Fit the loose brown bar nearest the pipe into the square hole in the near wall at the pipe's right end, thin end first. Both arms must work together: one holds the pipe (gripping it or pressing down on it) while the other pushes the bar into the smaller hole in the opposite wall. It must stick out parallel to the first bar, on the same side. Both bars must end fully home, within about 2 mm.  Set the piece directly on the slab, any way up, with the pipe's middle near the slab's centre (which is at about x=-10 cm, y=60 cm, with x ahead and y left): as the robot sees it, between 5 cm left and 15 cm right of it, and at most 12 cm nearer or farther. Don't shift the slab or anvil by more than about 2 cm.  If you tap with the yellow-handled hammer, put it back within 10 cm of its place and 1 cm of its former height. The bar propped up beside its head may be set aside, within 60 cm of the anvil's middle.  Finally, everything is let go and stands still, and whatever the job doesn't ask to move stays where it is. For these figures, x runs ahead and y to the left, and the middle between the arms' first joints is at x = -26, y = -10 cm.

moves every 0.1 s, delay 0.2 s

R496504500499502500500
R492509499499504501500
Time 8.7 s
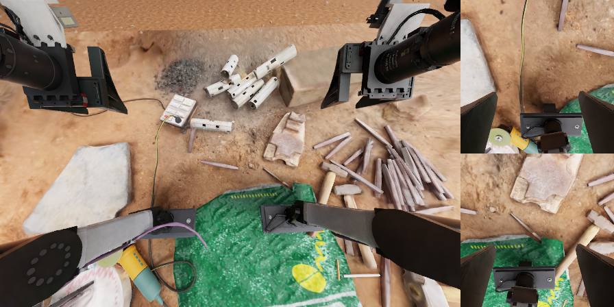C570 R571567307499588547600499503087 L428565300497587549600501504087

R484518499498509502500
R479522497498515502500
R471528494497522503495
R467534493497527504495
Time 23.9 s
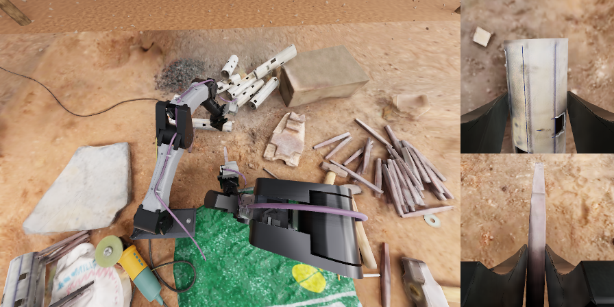C570 R499649284485538591599501516018 L492662352556582486489490401060

R506489498502497498490 L500504498
R506493501503500498490 L499504498
R506496503504501498490 L499504498
R506495504504502498490 L499504498
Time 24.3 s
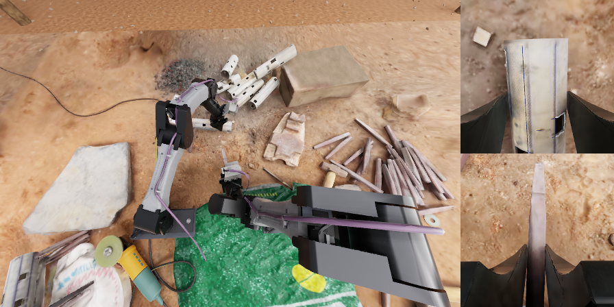C570 R499645281477541588597502524018 L492662352556582486489490401060

R506495504505502498490 L500504498
R506494504505502498490 L500504498
R506494504504503498490 L499504498
R504494504504503499490 L500504498
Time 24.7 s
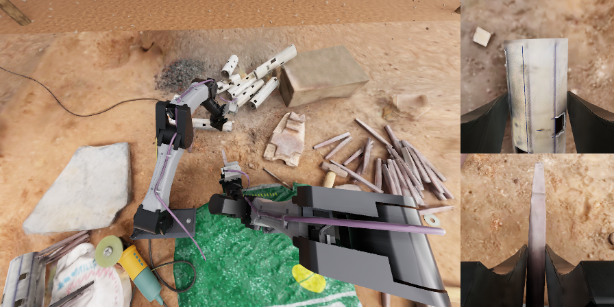C570 R499645280477542588597501525018 L492662352556582486489490401060

R503495504503502500490 L500504498
R501497503 L499504498
L500504498
L500504498
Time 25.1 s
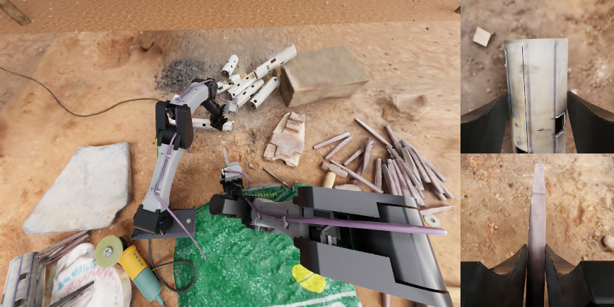C570 R500644281479539590597499523018 L492662352556582486489490401060

L499504498
L499504498
L500504499499501500514
L500504499
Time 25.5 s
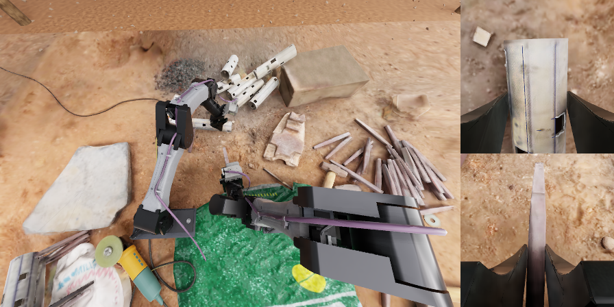C570 R500643282479538590597499523017 L492662352556582486489490401060

L500504499
L500498501501500500490
L500491504502500499460
L500491502501500499460
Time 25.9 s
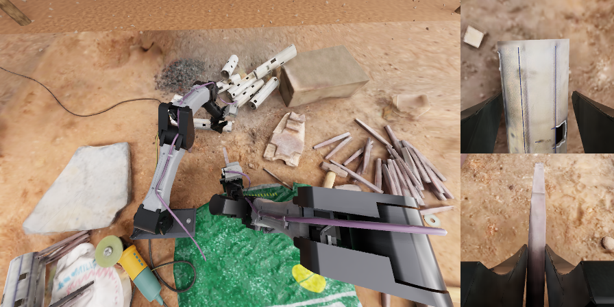C570 R501643282479538590597499523017 L492666351555582484489488401069

L500491502501500499460
L500491503501500499460
L500491503501500499460
L500491503
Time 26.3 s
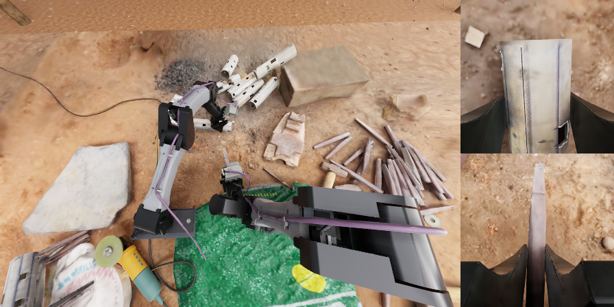C570 R500643282479538590597499523017 L492666351555582484489489401060

L501492505
L500484498498494498490
L499477492494490497490
L495481478487485498490
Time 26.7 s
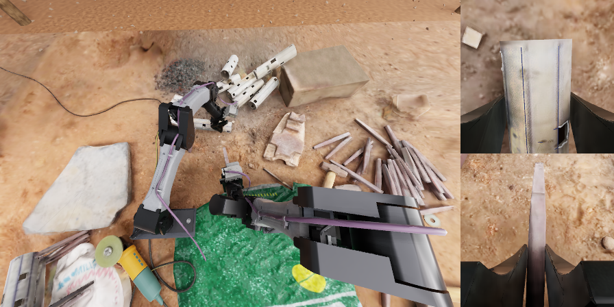C570 R500643282479538590597499523017 L492666351555582484488488401060

L491485465481481500490
L488487462480478500490
L485487461479477500490
L483489460479478500490
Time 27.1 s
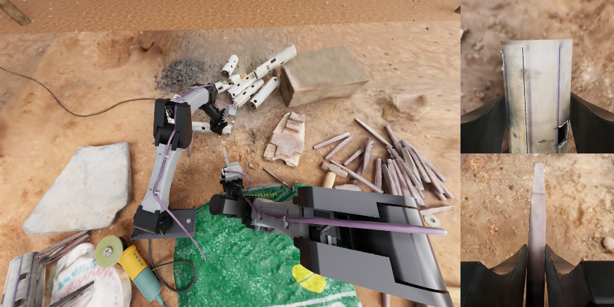C570 R500643282479538590597499523017 L491665345555581482494483402060

L483489462480479500490
R499499499500498500490 L484490465484481500490
R499497499500497500490 L485490466486482499490
R499499501500497500490 L486493467487484500490
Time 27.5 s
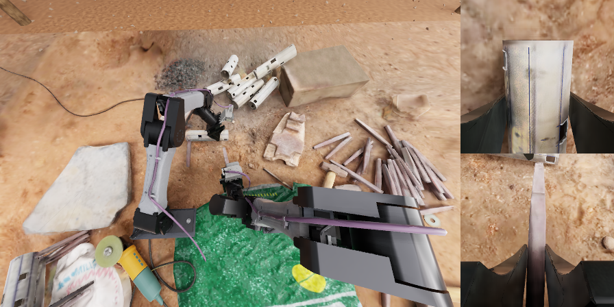C570 R500643281478538590597500524017 L487665335558579480508470405060

R498501504 L486495468488485501490
R498504506 L485506473486488503490
R502509508 L482516474483491506490
R504513507499500495490 L481523479484495507490
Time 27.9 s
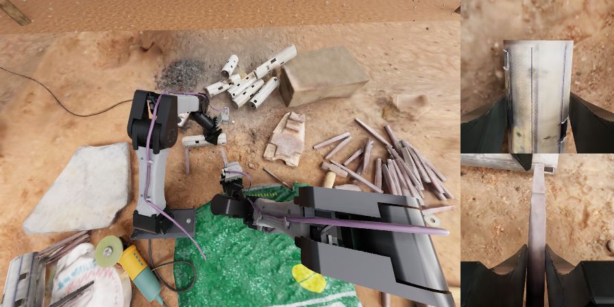C570 R499642282474537589596503527017 L484665330559579482513469406060

R505514506498500494490 L479531483485498508490
R504511505498499496490 L477536486489501509490
R501508504 L475542487492503510490
R502508502 L475541486493503510490
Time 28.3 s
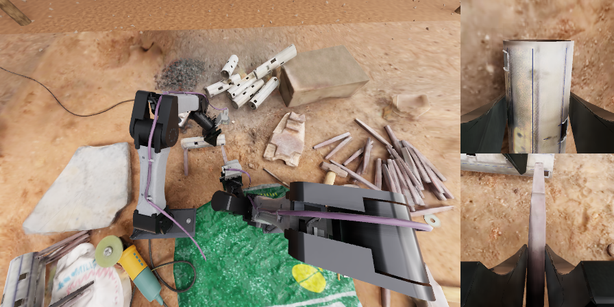C570 R499644284475537589596502526017 L483665328557578476514462409060

R503509501499500496490 L475541485494503510490
R503508501499500497490 L475541484494503510490
R503507501 L475540484495502510490
R502506501 L475540484495502510490
